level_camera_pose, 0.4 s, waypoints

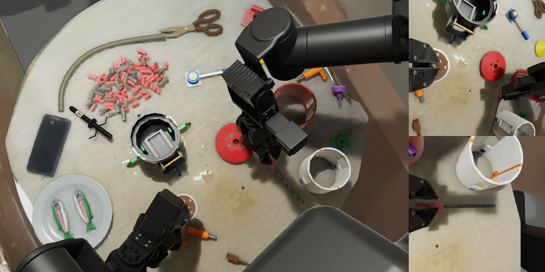R 143 950 160, 29 89 -36, -78 0 -62, 14. L -49 873 40, 34 83 44, 81 -3 -58, 9. Camera 1005, 0 98 22, 100 0 0
R536737290529589464422500438014 L488718260534583544581497442009

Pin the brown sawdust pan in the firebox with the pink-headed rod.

R536737290529589464422500438000 L474712295541586531561500421000
